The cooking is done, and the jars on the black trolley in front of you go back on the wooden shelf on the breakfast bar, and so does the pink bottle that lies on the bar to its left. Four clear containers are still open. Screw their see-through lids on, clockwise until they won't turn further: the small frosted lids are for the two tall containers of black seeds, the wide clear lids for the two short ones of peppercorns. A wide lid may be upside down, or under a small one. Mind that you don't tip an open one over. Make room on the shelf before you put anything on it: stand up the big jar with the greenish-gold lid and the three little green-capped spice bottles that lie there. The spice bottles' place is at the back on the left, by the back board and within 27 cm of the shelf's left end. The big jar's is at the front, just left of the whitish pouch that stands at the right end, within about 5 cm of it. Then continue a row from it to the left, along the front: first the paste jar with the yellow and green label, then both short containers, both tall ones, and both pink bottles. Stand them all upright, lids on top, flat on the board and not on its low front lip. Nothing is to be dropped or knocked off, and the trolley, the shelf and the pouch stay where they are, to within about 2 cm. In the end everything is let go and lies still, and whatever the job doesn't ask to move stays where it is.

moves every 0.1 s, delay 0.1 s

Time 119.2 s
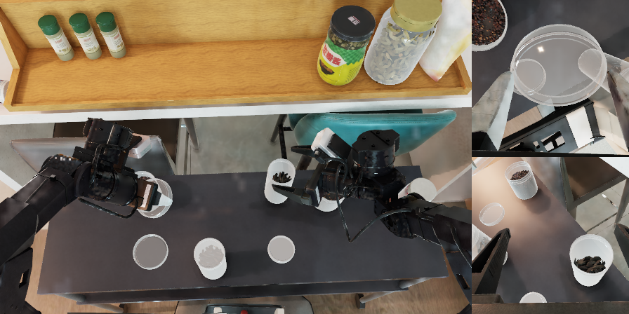C563 R515679334414537535543515589098 L451689322538590520589471465079

R434525506506492502500 L444464486524496497490
R434528503507494502500 L444463484527494500490
R435529503507496502500 L444464482528492502490
R437536499506497502500 L449467482527491505490
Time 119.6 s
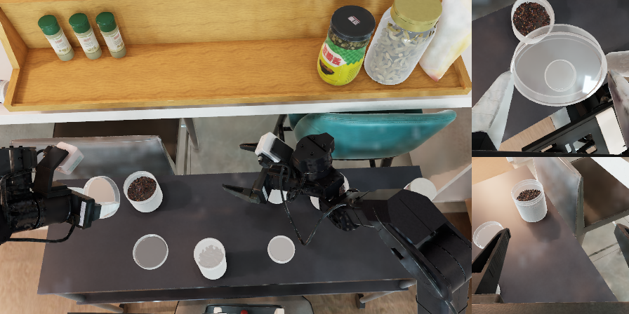C563 R490686338410529532536507593098 L429676318540577549589480459079

R440542498505498502500 L453470483525488506490
R447551495504497503500 L465477486519490505490
R452557492503496504500 L474483489514491505490
R463561492502495505500 L486491494507495503490
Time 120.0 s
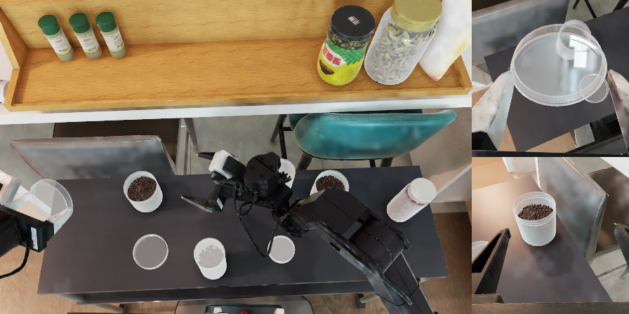C563 R468699338408521532533500594098 L413666312528561574594496467079

R471560492502493506500 L495496498503498501490
R482550495502493505500
R489540498501494504500
R495522499500496502500
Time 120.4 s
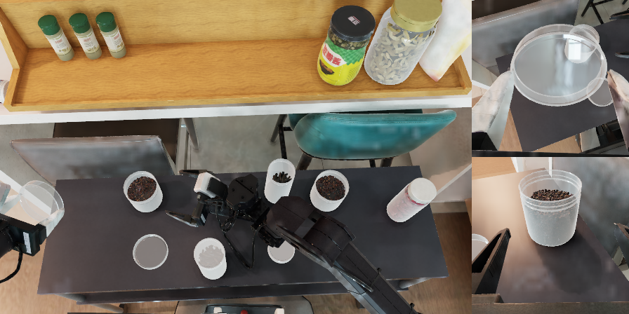C563 R458718336404512525525499597098 L411665311525558577595499470079

R498509500
hold
hold
hold
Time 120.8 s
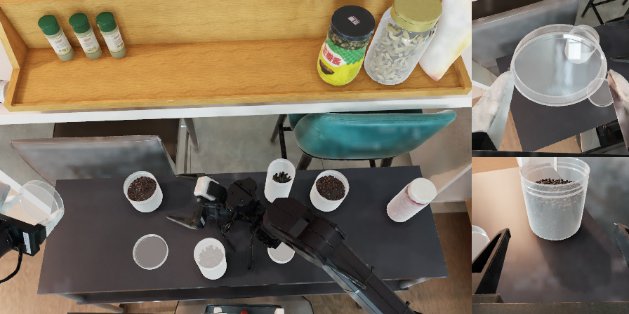C563 R457721335403511523523499597098 L411664311525558578595499470079

hold
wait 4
R490505501
R480508503500500501500
R471515504
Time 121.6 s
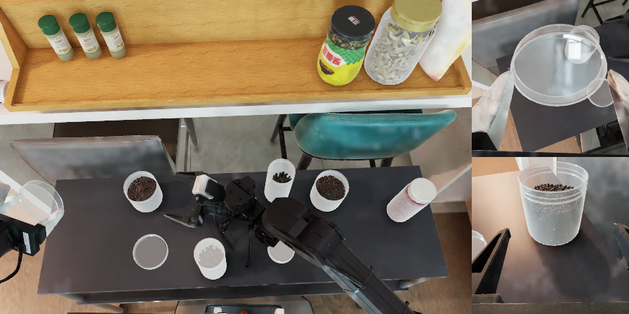C563 R455720337403509523523498597098 L411664311525558578595499470079

R466519503
R470518503
R476515503
R482512503
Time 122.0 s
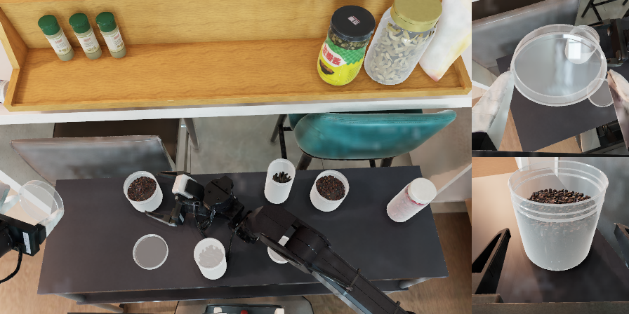C563 R444725339403509522522498597098 L411664311525558578595499470079

R484511502
R491508500500501499460
R496505499500500499460
R499503499499500499460
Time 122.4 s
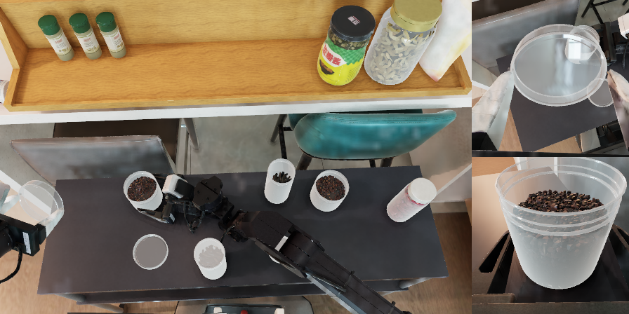C563 R439728340403509523523498597081 L411664311525558578595499470079

R500502500500500500460
R500502500500500500460
R500503500500500499460
R500503500
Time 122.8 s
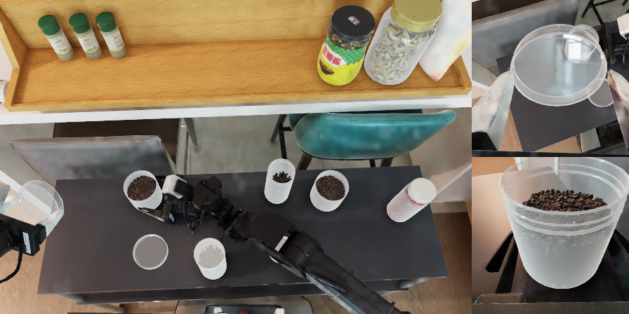C563 R438728340403509523523498597077 L411664311525558578595499470079

R500502500
R501502500
R501502500
hold
L503505504494499497490
L505509509489498493490
L510515517482495488490
L513520522476493485490
L519526527472490485490
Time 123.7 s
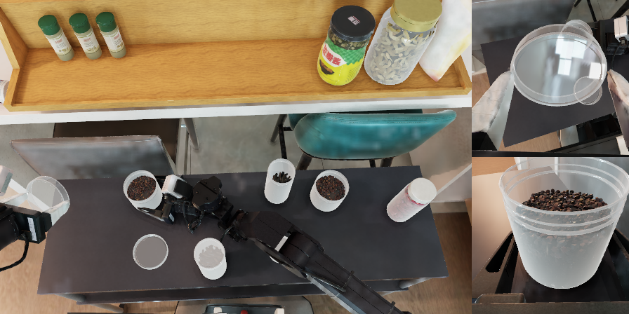C563 R438728340403509523523498597077 L413668315527567569596482479079

L521530530469486487490
L526533531469485491490
L528535531469483494490
L532540530470480499490
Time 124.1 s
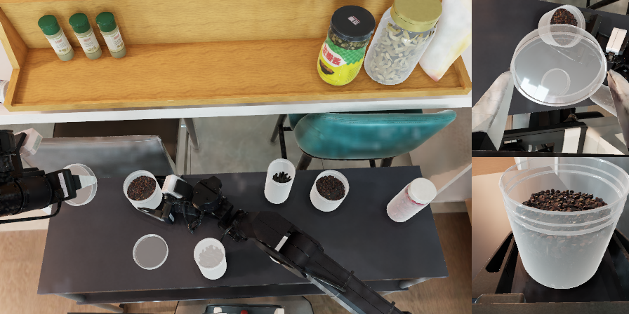C563 R438728340403509523523498597077 L421679326527586544592464514079

L533543529471478503490
L535546526474478506490
L534548523476477509490
L527542514481481509490
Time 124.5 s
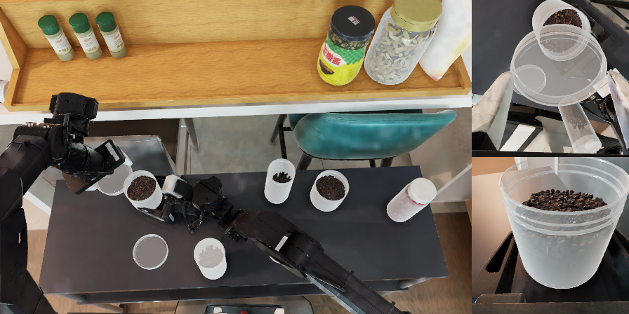C563 R438728340403509523523498597077 L433694336512598517579480557079

L519535508485485509490
L508526503491492506490
L503522502497499502490
L500513500
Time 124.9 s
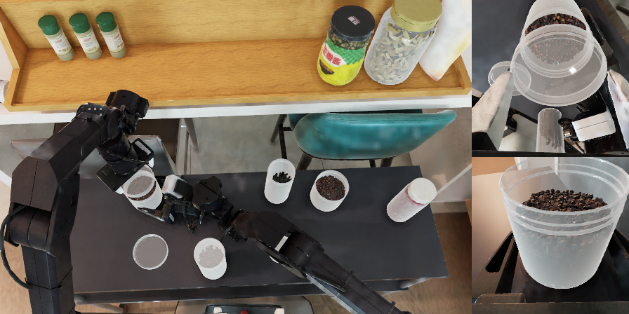C563 R438728340403509523523498597077 L440706339502600502569497572079

L500506498
L500502499
hold
hold
